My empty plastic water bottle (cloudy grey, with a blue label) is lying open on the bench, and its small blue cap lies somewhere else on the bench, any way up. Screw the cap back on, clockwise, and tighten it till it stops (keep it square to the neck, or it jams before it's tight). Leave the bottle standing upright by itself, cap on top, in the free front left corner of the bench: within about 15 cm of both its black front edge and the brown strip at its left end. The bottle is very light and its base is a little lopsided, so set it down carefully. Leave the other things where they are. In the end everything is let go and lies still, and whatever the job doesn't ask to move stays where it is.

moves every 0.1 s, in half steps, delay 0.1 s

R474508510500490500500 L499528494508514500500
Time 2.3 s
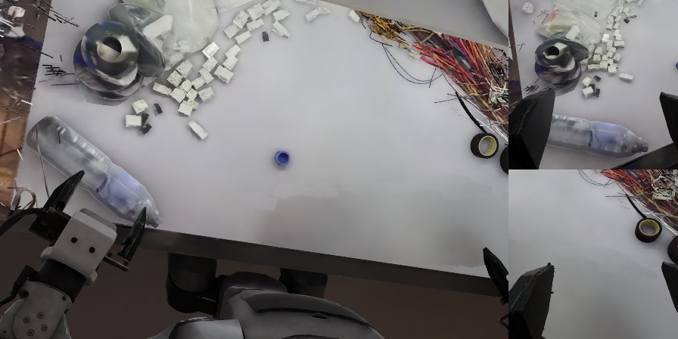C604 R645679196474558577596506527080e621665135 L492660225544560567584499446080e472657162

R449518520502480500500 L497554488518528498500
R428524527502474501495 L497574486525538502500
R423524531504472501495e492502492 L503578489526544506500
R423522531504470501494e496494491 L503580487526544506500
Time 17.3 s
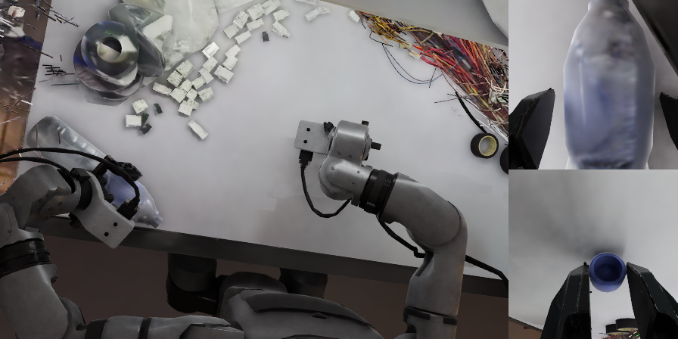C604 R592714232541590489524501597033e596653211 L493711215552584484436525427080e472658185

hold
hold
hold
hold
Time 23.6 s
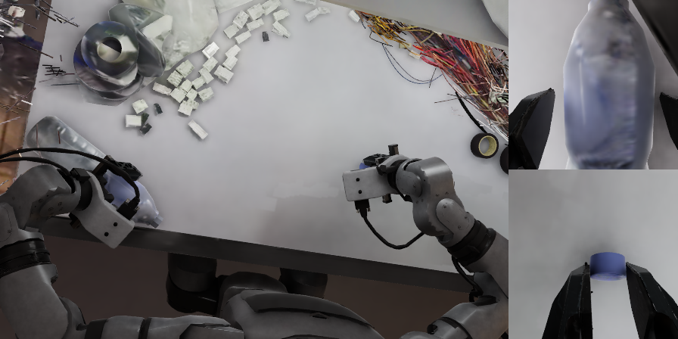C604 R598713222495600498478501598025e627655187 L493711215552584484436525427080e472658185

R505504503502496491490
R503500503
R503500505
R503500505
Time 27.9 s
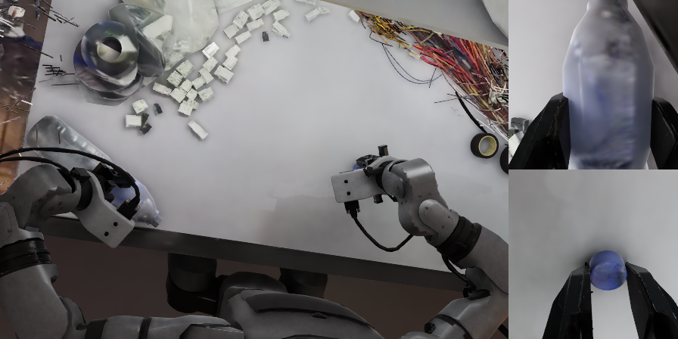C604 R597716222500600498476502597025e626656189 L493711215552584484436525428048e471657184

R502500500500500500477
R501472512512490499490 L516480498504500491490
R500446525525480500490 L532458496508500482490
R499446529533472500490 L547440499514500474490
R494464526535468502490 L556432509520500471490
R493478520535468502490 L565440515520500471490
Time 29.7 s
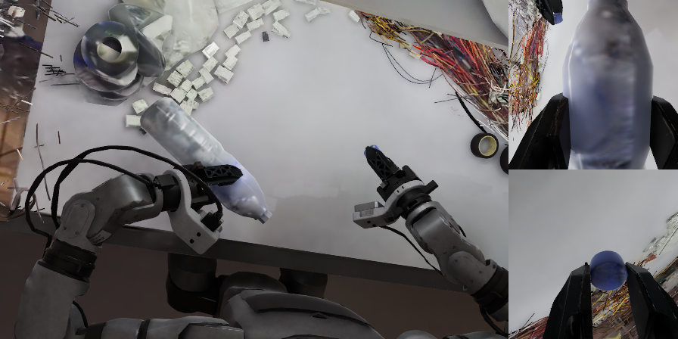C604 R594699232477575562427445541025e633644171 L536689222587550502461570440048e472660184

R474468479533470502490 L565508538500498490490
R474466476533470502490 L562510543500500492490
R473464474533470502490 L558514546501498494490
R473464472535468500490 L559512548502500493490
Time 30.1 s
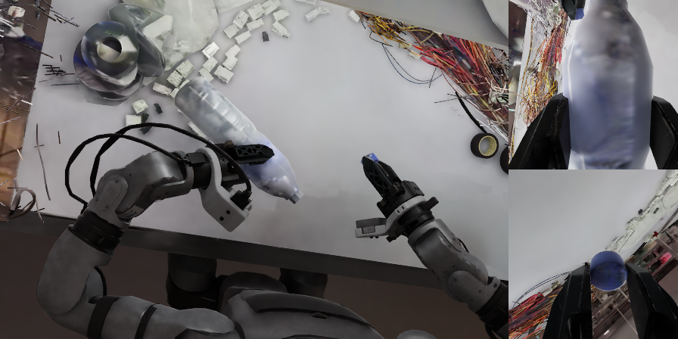C604 R590693229465561571423438515025e633641166 L548689230591542503467574442048e478669193

R470464470535468500490 L559510550505500495490
R470466470533470500490 L559506550505500495490
R475470471529474501490 L552506545505498495490
R480478478521480501490 L539504534505498495490
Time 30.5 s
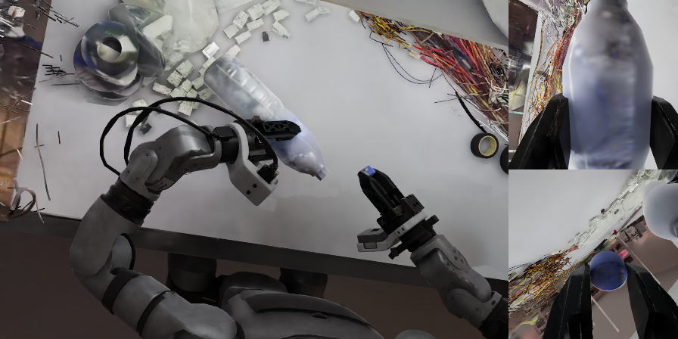C604 R586687224452546574422438488025e633637162 L559690238593537504471577443048e486676201

R481478480523480501490 L521500520
R479478480523478501490 L510494508
R483486481519482502490 L507490502
R486496495512488499490 L508488500506502499490
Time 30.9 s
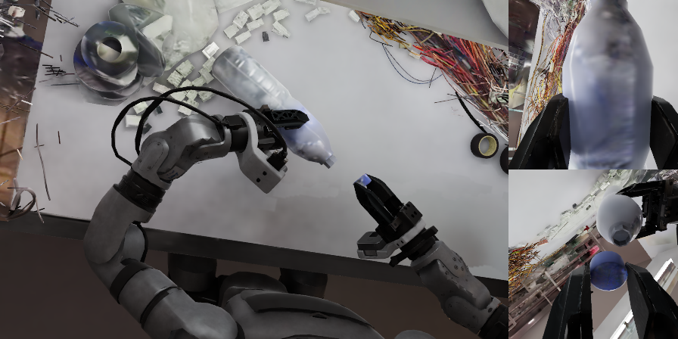C604 R582682222442535573426441469025e633637161 L562692241593537505472577442048e490678204

R488506503508492500490 L508486500506502499490
R487508507506492501490 L508486500505502497490
R491512506504494499490 L506490501
R491510506504496499490e504526499 L504492501
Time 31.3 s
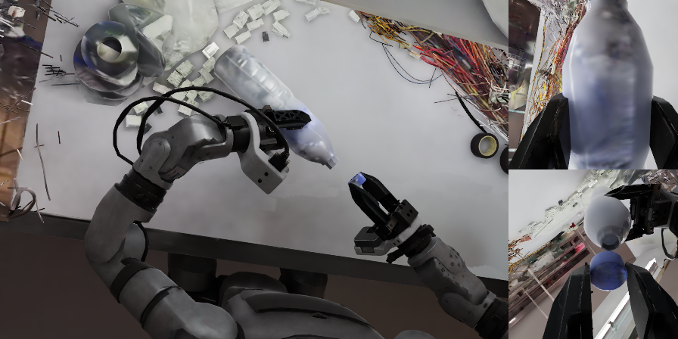C604 R580682223437530572428443461025e633640163 L562691241593537505472578443048e490678204

R491508506504496499490e501526498 L500494502
R492504508506496499490
R492498510508494498490
R497504503
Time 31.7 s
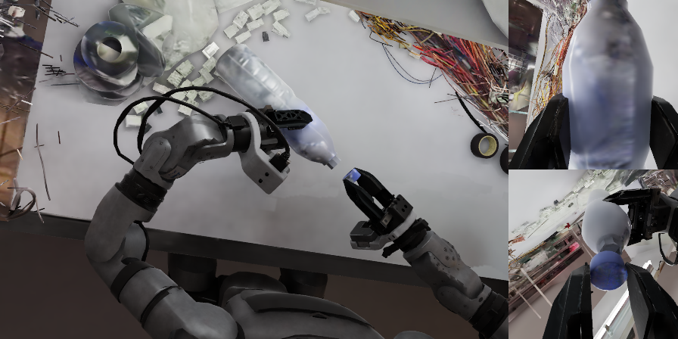C604 R578683224435527571429444457025e634644163 L563690242593536505473578444048e490678204

hold
R499502496
R499502496
R499502496
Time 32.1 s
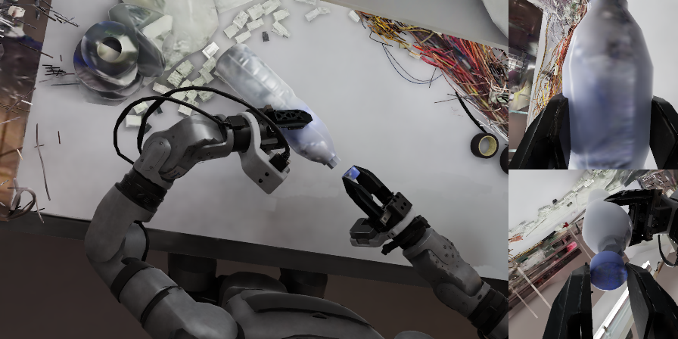C604 R578683225435527571429445456025e634645163 L563690242593536505473578444048e490678204

R499502496
hold
hold
hold
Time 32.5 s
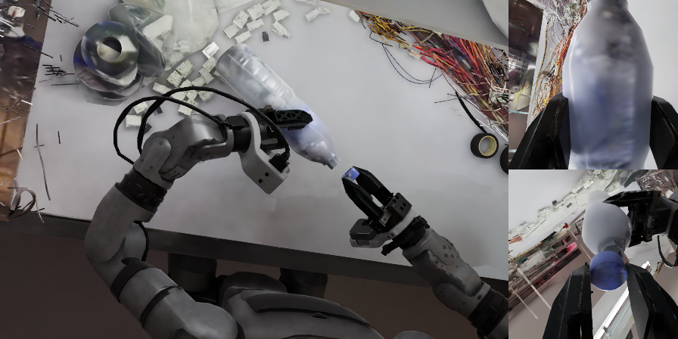C604 R578683225434527571430444456025e634645163 L563690242593536505473578444048e490678204

hold
R496496501
R493496504498500499490
R491494504
R489496507495500497490
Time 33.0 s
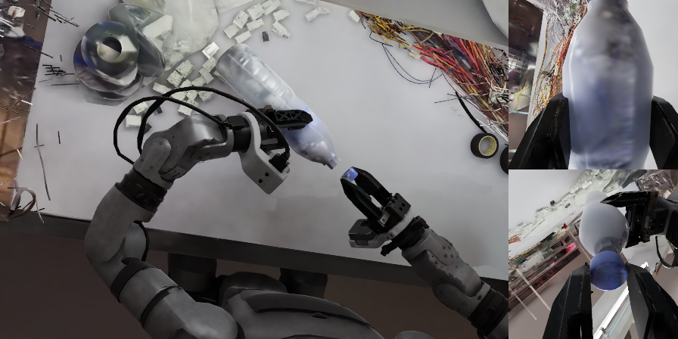C604 R577683225434528570429445455025e634645164 L563690242593536505473578444048e490678204

R489498507
R489498507
R490500509
R490502511
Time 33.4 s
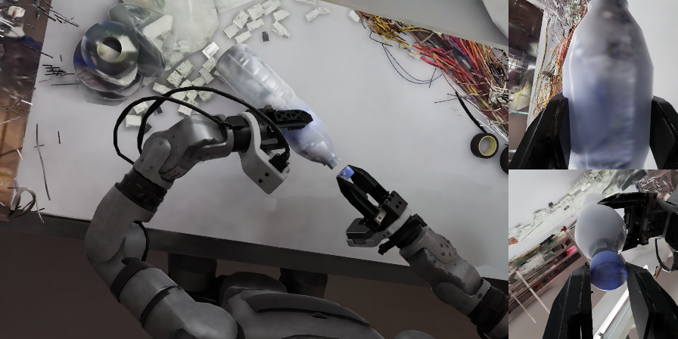C604 R575682225434529569429445456025e634645165 L563690242593536505473578444048e490678204

R492504510
R495506512
R495506514
R493504514
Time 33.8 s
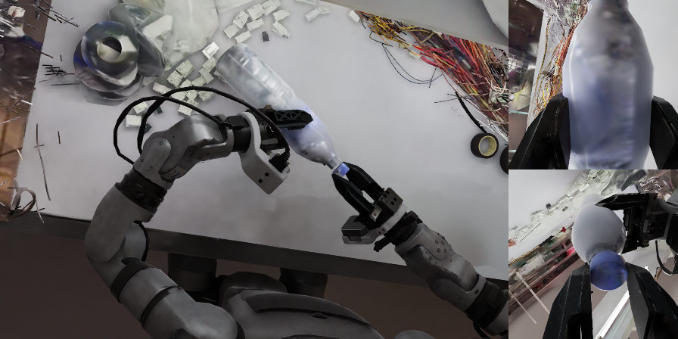C604 R573683227434529569429445456025e634648166 L563690242593536505473578444048e490678204

R492504510
R490504511
R490504511
R490504511
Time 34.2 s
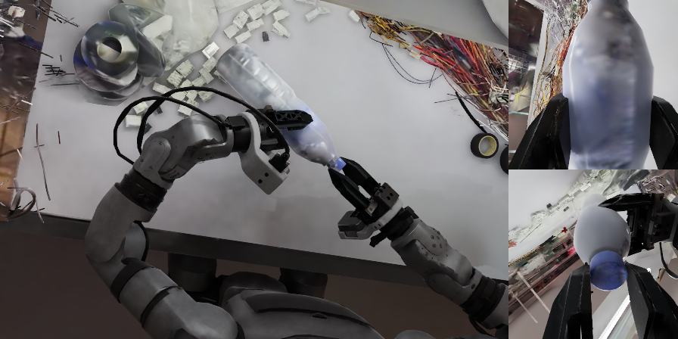C604 R572684229435530570429445457025e633650168 L563690242593536505473579444048e490678204

R488504511
R500500500 L503500497
R500500500500500500490 L505498495
L506498492
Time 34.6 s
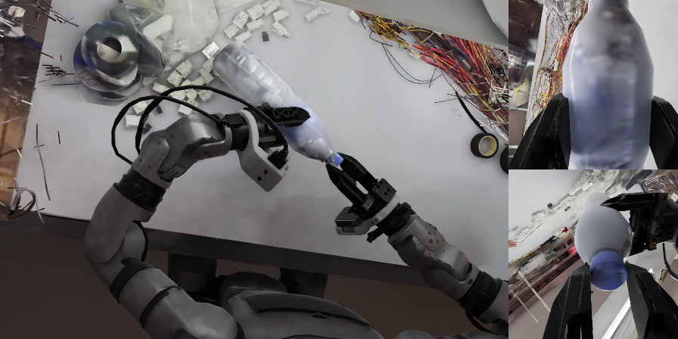C604 R572684229435530570429445457025e633651169 L562690242593536506473578444048e490677204

L503498497
R499500502469514534490 L503498497
R497500503438528566490 L503498495
R497498503415538590490 L503498495
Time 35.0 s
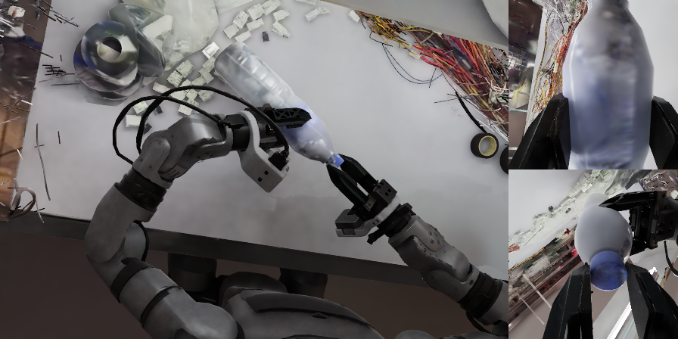C604 R572684230435530570432435465025e633651169 L562690242593536506473578444048e490678204

R499498502410538596490
R499498502408538598490
R499498502409540600490
R497498503409540600490e497524488
